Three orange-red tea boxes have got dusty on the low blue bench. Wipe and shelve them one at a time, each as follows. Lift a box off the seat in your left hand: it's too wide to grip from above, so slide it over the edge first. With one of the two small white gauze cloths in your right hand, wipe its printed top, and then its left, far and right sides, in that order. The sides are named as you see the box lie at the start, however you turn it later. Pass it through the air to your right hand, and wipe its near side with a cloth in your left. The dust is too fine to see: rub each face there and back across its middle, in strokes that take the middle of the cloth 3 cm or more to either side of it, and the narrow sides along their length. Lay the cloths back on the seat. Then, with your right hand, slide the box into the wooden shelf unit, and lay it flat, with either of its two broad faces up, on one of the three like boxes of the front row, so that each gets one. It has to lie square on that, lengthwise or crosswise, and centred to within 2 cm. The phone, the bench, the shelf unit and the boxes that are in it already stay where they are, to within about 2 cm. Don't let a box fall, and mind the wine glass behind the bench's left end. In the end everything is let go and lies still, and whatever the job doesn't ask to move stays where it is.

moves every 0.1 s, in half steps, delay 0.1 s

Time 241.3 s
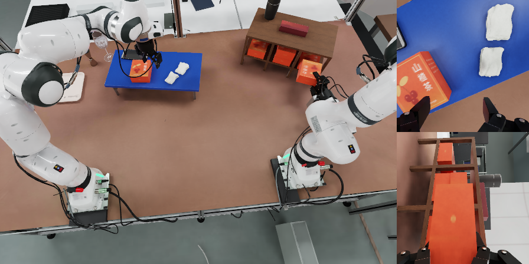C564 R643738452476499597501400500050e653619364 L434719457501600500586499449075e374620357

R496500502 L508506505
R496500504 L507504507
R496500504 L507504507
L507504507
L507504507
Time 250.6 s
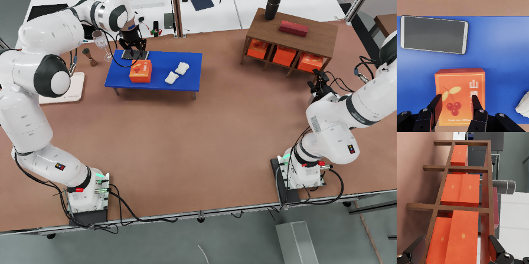C564 R643741456470513594486401509088e646617364 L413720476500600500600500492044e373624365

R487490515456458436460 L498492500
R488488521456458436460 L498494498
R490488521461464442471 L498498496
R494488520468472451481 L498498496
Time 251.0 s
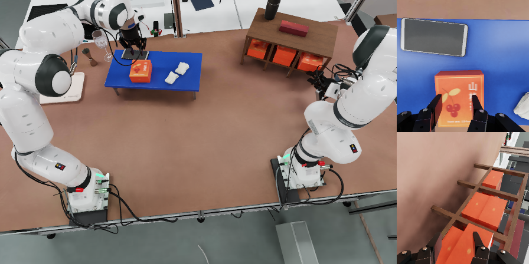C564 R641744456458545579452415522043e625611362 L413719477500600500600500493044e373625366

R499486516479484468492 L498498496
R501486512490492483500 L498498496
R501486508495498493500 L498498496
R503488508 L498498496
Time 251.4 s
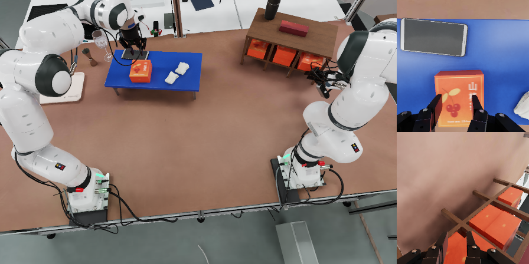C564 R640744457459560568435428525030e615610360 L413719477500600500600500493044e373625366

R503486510 L498498496
R503484510 L496498496
R501486510 L498498496
R499488508 L498500496
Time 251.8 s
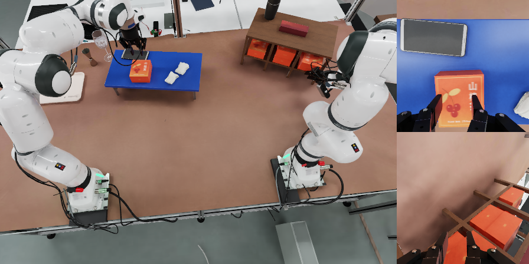C564 R640743458459561568435429525030e615610360 L413719477500600500600500492044e373625366

R498492504 L499500494
R500494500 L499500494
R500496498 L499502494
R502500496 L498502496
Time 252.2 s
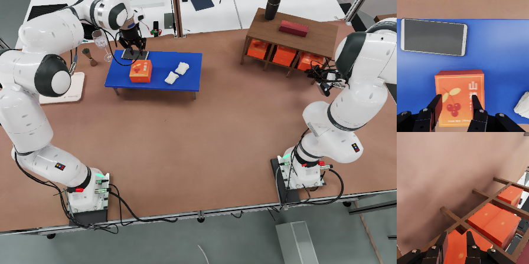C564 R640742459460561568435429526030e614610359 L413719477501600500600500492044e373624366

R501502494
R501504494
R498504496
R496504496
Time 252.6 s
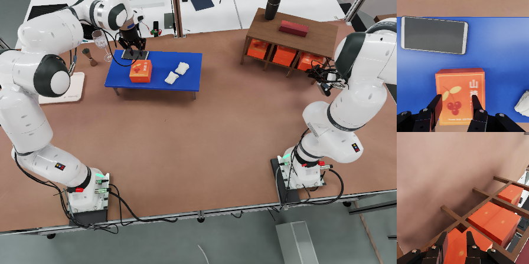C564 R640742459460561568435429526030e613610359 L413719476500600500600500492044e372624365

R496502498 L502500504
L502500504
L502500504
hold
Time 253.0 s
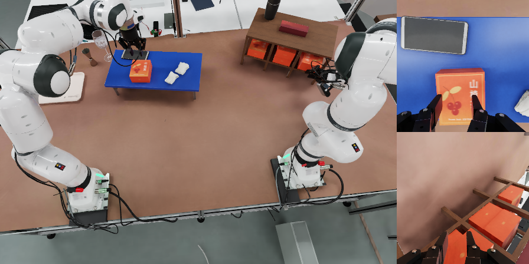C564 R640742458460562568435429526030e613610359 L413719476500600500600500492044e372624365

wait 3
R501498506
R503498510
R508498521
R513496533
R518496546
R521500552
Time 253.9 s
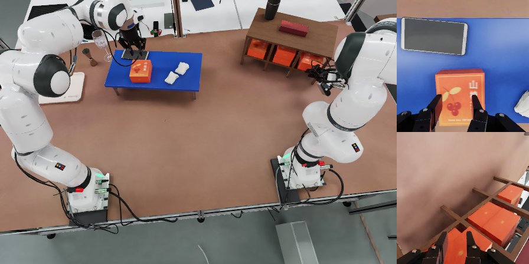C564 R641741459460561568434429525030e614610359 L413719476501600500600499492044e372624365

R523506556
R523512560
R523514560
R520514562
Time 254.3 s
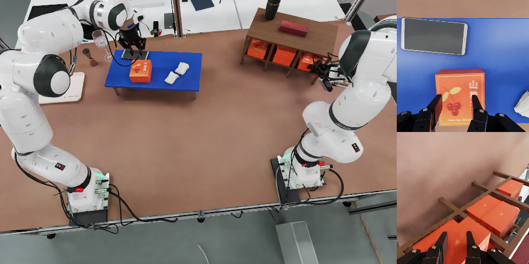C564 R643740465460561568433430524030e617611361 L413719476501600500600499492044e372624365

R519512558
R515512552
R512512541
R507512531
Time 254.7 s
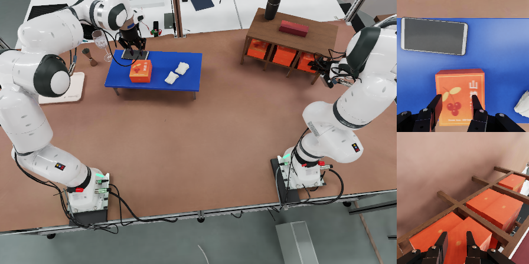C564 R646740470460561568433429524030e623611363 L413719476501600500600499492044e372624365

R506510525
R504510520
R504510520
R504510518
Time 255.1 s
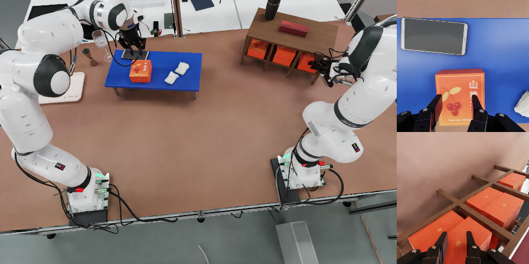C564 R646740471460561568434429524030e625612364 L413719476501600500600499492044e372624365

R504510516
R503508512
R503506506
R504502502
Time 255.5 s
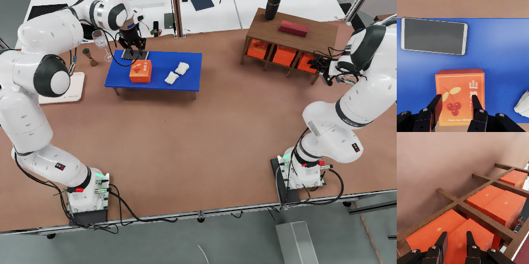C564 R646741473460561568435429526030e627612365 L413719476501600500600499492044e372624365

hold
R502498496
R502496496
R502496496
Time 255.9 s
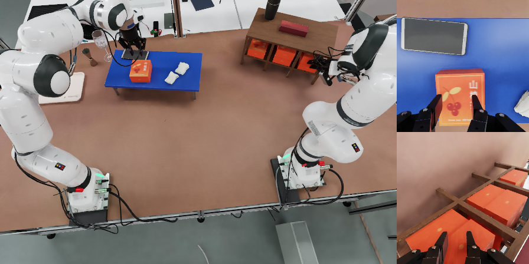C564 R646741474460561568435428526030e629612366 L413719476501600500600499492044e372624365

R502496496
R500496496
R500496496
R498496496
R498496498
R498496498
R498496498
R498496498
R498498496
R498498496
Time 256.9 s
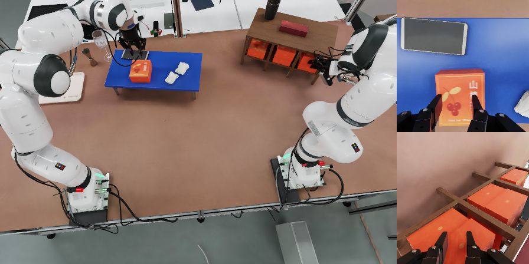C564 R647741474460561568435429526030e628612366 L413719476501600500600499492044e372624365

R496500496
R496500496
R496502496
R499496488
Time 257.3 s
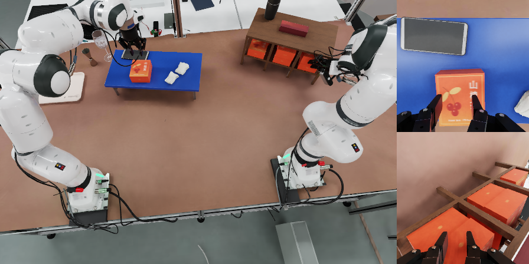C564 R647741474460561568435429526030e628612366 L413719476501600500600499492044e372624365

R500492480
R508474457
R516458437
R536434419
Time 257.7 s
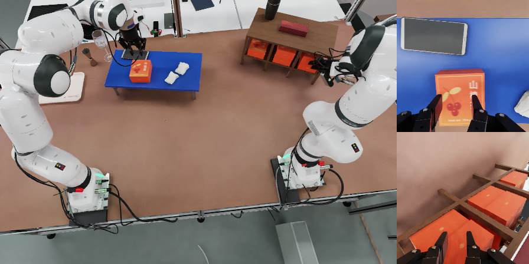C564 R647740471460562568434429526030e624612364 L413719476501600500600499492044e372624365

R551414408
R556408413
R555408423
R535434449
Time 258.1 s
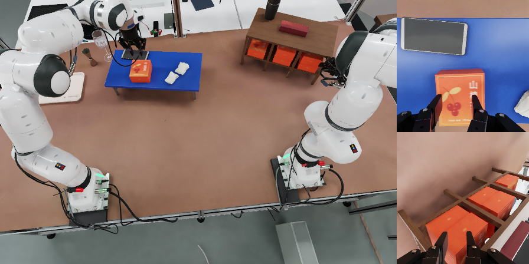C564 R655730458460562567434429525030e612610357 L413719476501600500600499492044e372624365

R519458472
R505480488
R500492496
R502494500
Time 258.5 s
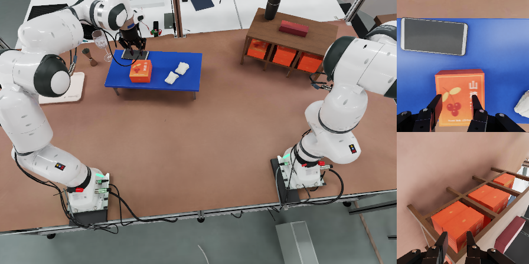C564 R658723453461563568433430526030e604611354 L413719476501600500600499492044e372624366

R504492502
R504492502
R504492502
R504492504
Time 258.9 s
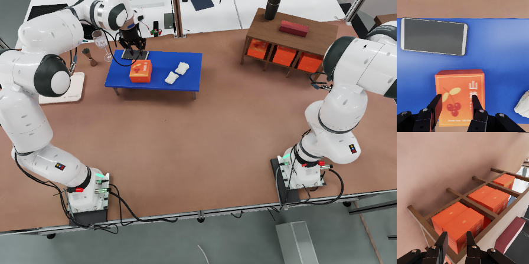C564 R658724453461562568434430526030e604611354 L413719476501600500600499492044e372624366

R504494504
R501496506
R501498508
R499498508
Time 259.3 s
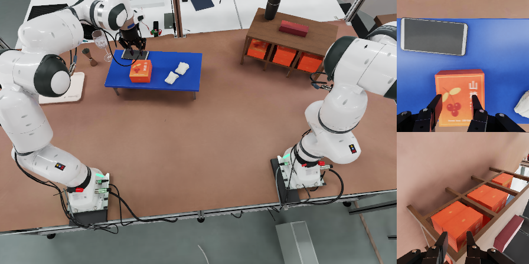C564 R658723452460562568435429526030e604611353 L413719476501600500600499492044e372624366

R499500506
R498502504
R500504502
R500504502
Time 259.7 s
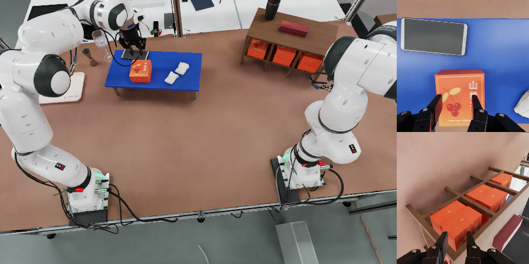C564 R658722453460561568435429526030e604611353 L413719476501600500600499492044e372624366

R502504502
R502504502
hold
hold
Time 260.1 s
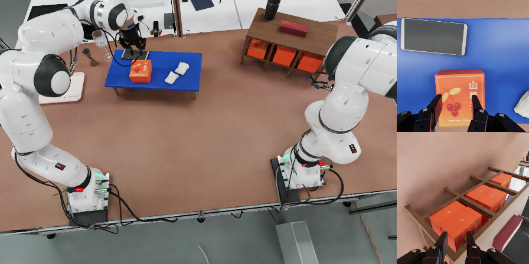C564 R658722453460561568435428526030e605611353 L413719476501600500600499492044e372624366

hold
hold
hold
hold
R486504505504492496540 L501510510
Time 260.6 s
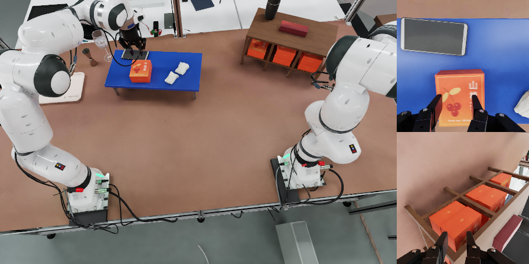C564 R658723453459561568435428526030e605610354 L413719476501600500600499492044e373624366

R467506511509484495540 L502520520
R421514527517462490540 L504546549
R382520539525446486537 L507570573
R349526552529432487525 L509590579
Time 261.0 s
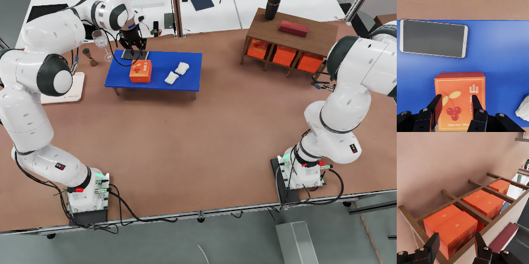C564 R652724455455560566430430515059e607610354 L413722479500600500600500493044e373627368

R334526561533428487513 L511604575
R326520562535424487500 L511600551
R324514558537424487500 L509588531
R323500546535422489500 L506556499
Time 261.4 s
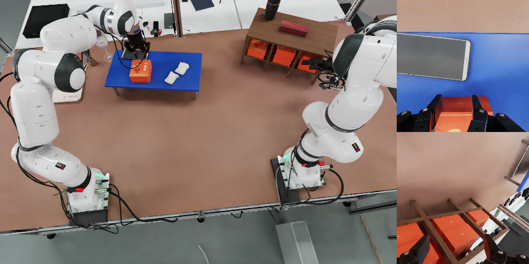C564 R628729461437557552425438477078e612610357 L413737488499600500600501493044e376635378

R324492532533422487500 L504528474
R324482514532420485500 L499508442
R321472500532420483500 L494498413
R320466489530420481500 L490494391
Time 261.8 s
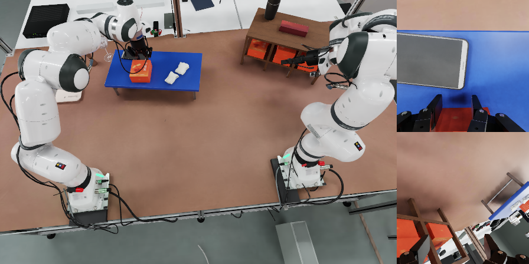C564 R601728466424556532438450440078e615611362 L414745487500600500600500492044e377637379

R321464483530420481500 L487490378
R325464482528418478500 L485488384
R327464480528418477500 L485490398
R331466482528420477500 L489492423
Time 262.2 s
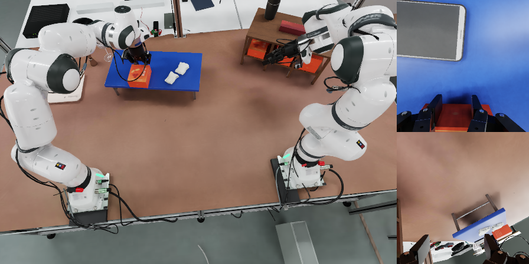C564 R574724464423563507465466413078e612611362 L414745475501600500600499491044e375630373

R333468487530422477500 L491494443
R334472491530424477500 L494496459
R334472495530426477500 L497496470
R334470497528428475500 L496496474
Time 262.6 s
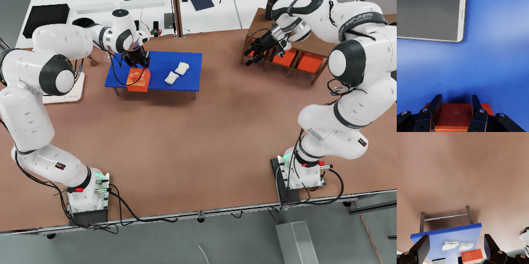C564 R549719461436576487501484401078e610612365 L413745470501600499600499490044e374627369

R331468498528430477500 L498494474
R329466500530432477500 L498494474
R329466498530434479500 L496494474
R332468496530434477500 L494496479
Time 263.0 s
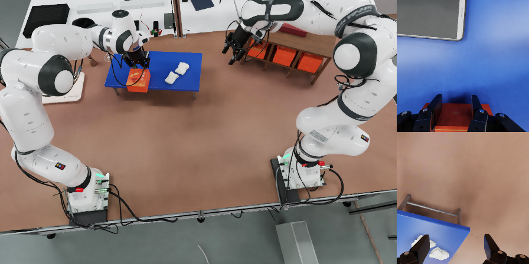C564 R525715460459589481537498407078e613615376 L413745469501600500600499491044e374626368

R338470497533436473500 L493498487
R346472494533438471500 L492502495
R350468492535440469500 L494504501
R372470494533448471500 L495504506
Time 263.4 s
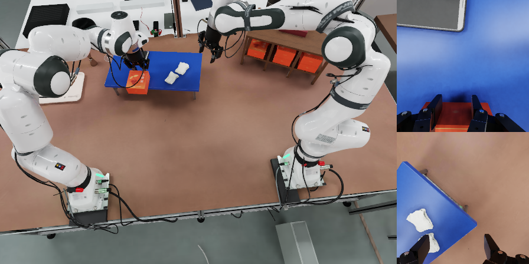C564 R500712459479597491568508427078e606622389 L413744466501600500600499492044e373624365

R390470496530456475500 L497504506
R432476500518472484500 L499502506
R465482505507484489500 L501502506
R493486507501494494500 L501502506
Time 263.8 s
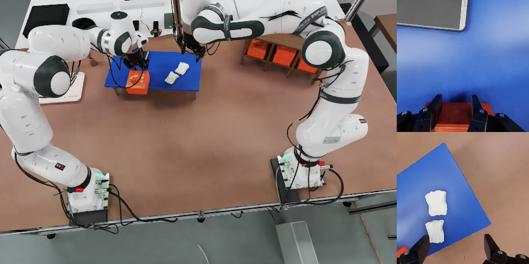C564 R483709458492600504583509445078e593629394 L412744466501600500600499493044e373624365

R505488509 L501502506
R508490503 L501502506
R506488497 L501502506
R507488493 L501502506
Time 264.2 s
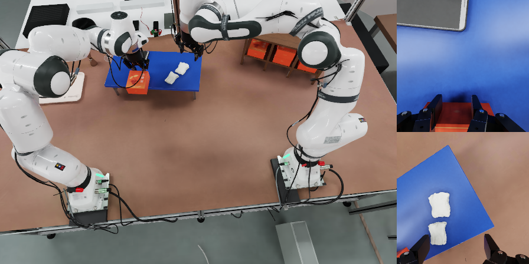C564 R482709460493600505583509445078e591631395 L412744466501600500600499492044e373624365

R505488492 L501502506
R503488492 L501502506
R501490492 L501502506
R499494492 L501502506
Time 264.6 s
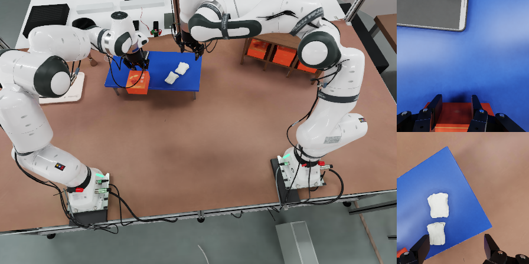C564 R483708460494600505584507446078e591631395 L412744466501600501600499492044e373624365

R500498496 L502502504
hold
hold
hold
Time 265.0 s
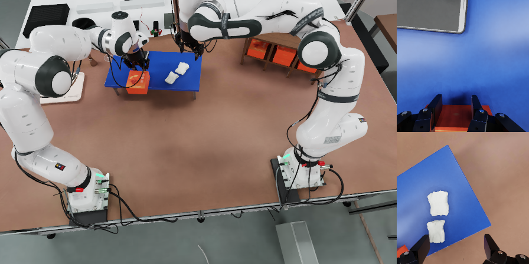C564 R482707459494600504584507447078e591631395 L413744467501600501600499492044e373625366

hold
hold
hold
R500502496
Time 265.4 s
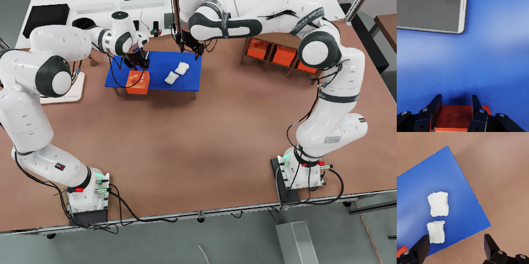C564 R483707459494600504584507447078e591631395 L413744467501600501600499492044e373625366

R500502496
R500502498
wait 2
L498500496
L499500494
L497502490
L497502486
L497502486
L497504486
L497502486
L497502486
L499502488
L499502488
L499500488
L499498492
L501496494
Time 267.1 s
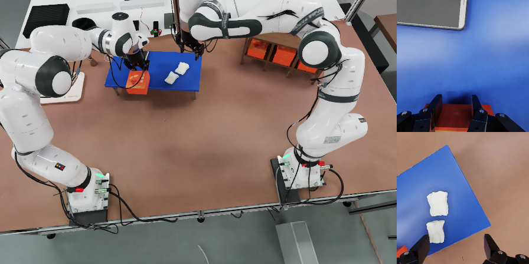C564 R483708459494600504584507447078e591631395 L412745466500600500600500492044e373625366

L501496494
L500496496
hold
hold
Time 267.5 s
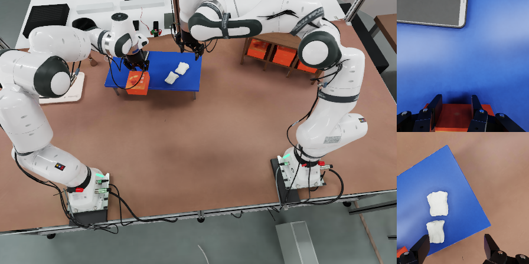C564 R483708459494600504584507447078e591631395 L412745465500600500600500492044e373624365

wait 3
L501500508
L503500514
L504486526
L505472537
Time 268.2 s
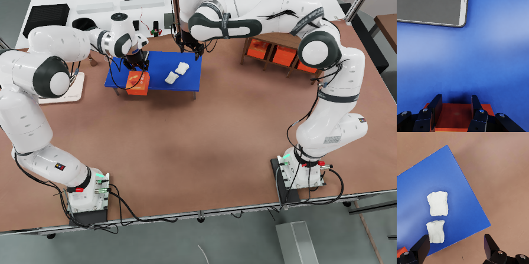C564 R483708459494600504584507447078e591631395 L412745465501600500600499492044e373624365

L503438532500502504500
L498410520499504508500
L494408481504514522500
L493414443509524537500
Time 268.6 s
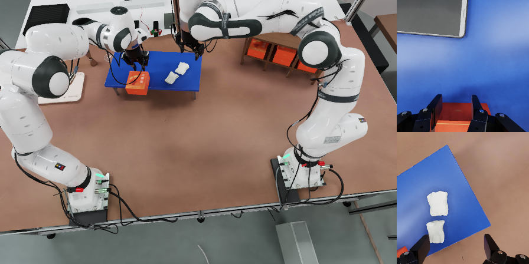C564 R483708459494600504584507447078e591631395 L412737468498600502599502490044e373623363

L493434403515536550500
L494454373519542558500
L487466358518544562500
L481470354518546564500
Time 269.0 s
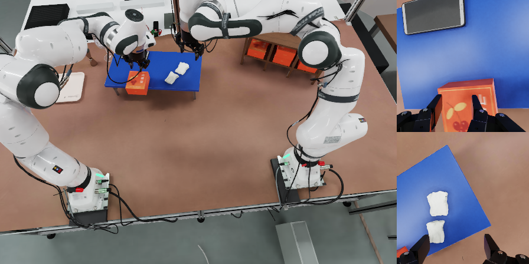C564 R483708459494600504584507447078e591631395 L412727457472595514592530474044e372617352

L476474365522546562500
L475478377525548559500
L476498407532550549540
L478514436538554542540
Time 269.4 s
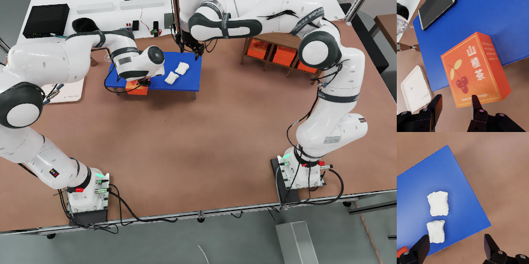C564 R483707459494600504584507447078e591631395 L411724437450578537567562460045e370612339

L480530460543556534540
L487544471546558528531
R484514499500498500500 L492550477546560524519
R466526497500496498500 L498550480544562524507
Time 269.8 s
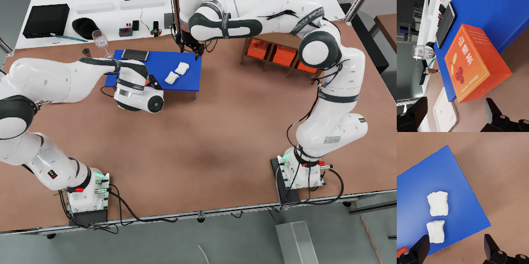C564 R483707459494600504584507447078e591631395 L409729431453554570540583462085e369611333

R424558495500490498500 L503548490544562524500
R386588495500484496500 L506544501548560527500
R361618501500480496500 L510544519550558527500
R351640506499480494500 L515546530552558527500
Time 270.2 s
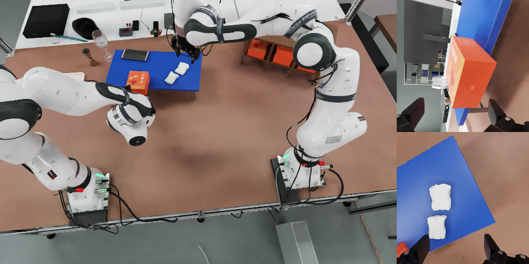C564 R475713456495600505587507451078e585635396 L408735429478529593518595475088e373612335

R382644515498486496500 L518546542544550524500
R418638521499490494500 L515548552538542522500
R458616524499494494500 L512536567525524514500
R478594526 L507522577515512509500
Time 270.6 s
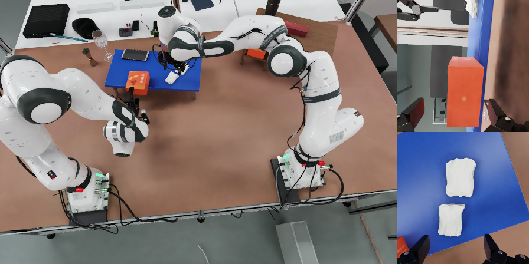C564 R459732454496600503590505457078e571650400 L410740432505506600503600494088e384619348

R488576523 L508506583510502505500
R490570519 L508494587508496503500
R491556513504496496500 L502492570506494503500
R491546509504496496500 L499500556504494504500
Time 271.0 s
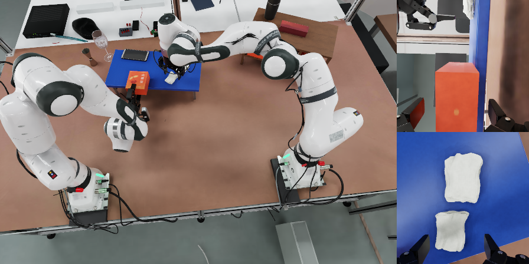C564 R458742456496600501590504457078e569656402 L411741440510501600502600499088e387623355

R491536507506496497500 L498506540501496506500
R491528509506496497500 L497510532501496508500
R493526507506496497500 L495510528501496508500
R493526507504496496500 L495510528501494508500
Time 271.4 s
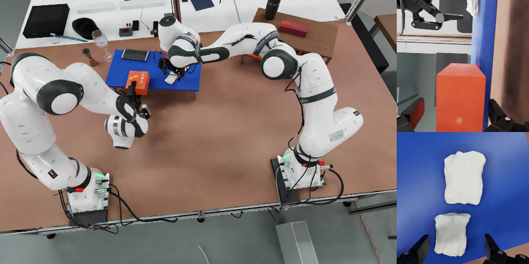C564 R458744456495600501590505457078e568658402 L412740443510501599503600499088e386623355

R495526506505496494500 L495510528501494508500
R495526506505496494500 L495510528501494508500
R493522505504496496500 L496508524501494506500
R493516505 L496508518502496504500
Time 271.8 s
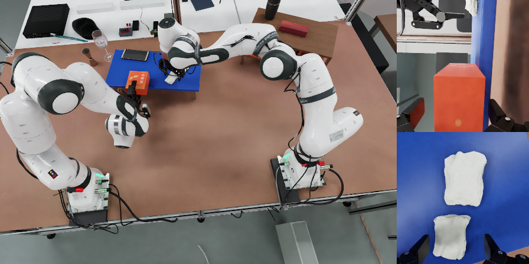C564 R458746456496600503591504458078e568658402 L412741445509500600502600500088e387624356

R493506505 L497506510
R495498506
R498496504
R502496502 L500494496
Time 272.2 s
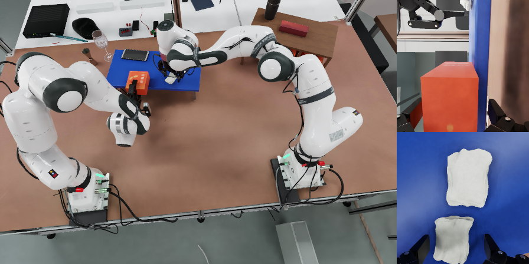C564 R457747457497600504591505459078e567660402 L411743447508501600500600499088e388625358

L500492496
R504500496 L500492496
R504500496 L500492496
R504500496 L500492496
R504500496 L500492496
R504500496 L500494496
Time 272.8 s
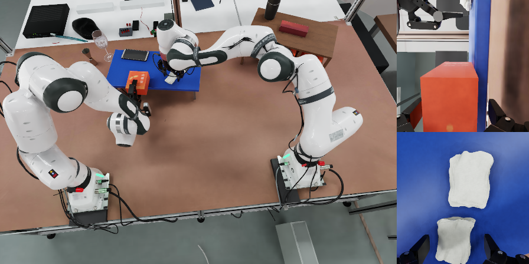C564 R456747458496600504591505459078e566660402 L411742447508500600500600500088e388626358

R504500496 L501494494
R504500496 L501494494
R502500496 L501496494
R502500496 L501496494
L499496494
L498496496
L496496496
L498496496
L498496496
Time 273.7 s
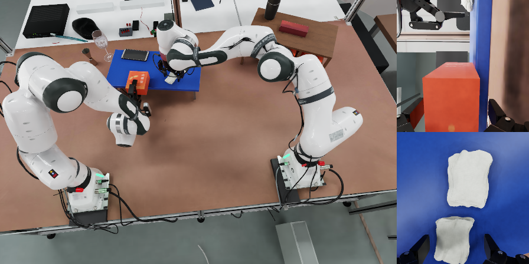C564 R457747457497600504591504459078e566660402 L411742447508500600500600500088e388625358

hold
hold
hold
hold
